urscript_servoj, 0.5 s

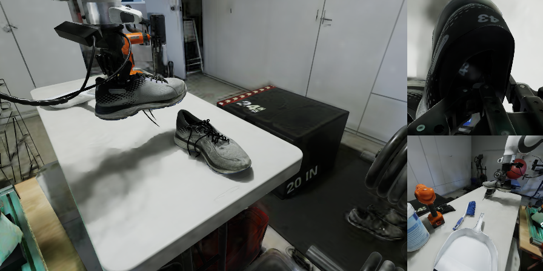R joints 1 -24 3 -142 5 119 -6, 412 43 195, -1 5 -100, -12 99 5, 19. Camera 145 -606 436, 57 63 -53, 73 -68 -3
servoj([0.0091, -0.4104, 0.0601, -2.4798, 0.0856, 2.0767, -0.1057])
rq_move(199)

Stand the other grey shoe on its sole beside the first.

servoj([-0.1080, -0.4154, 0.0558, -2.4997, 0.0936, 2.1229, 0.2310])
rq_move(255)
